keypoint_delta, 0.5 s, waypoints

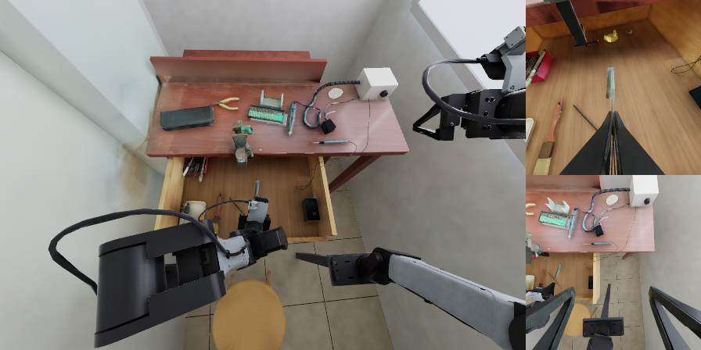R 354 256 215, 0 88 48, 100 -2 3, 98. L -8 636 136, 4 61 79, 99 9 -12, 4. Camera 574, 3 92 39, 100 -3 0

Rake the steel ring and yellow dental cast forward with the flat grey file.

R500500500 L507483506502491506511494504
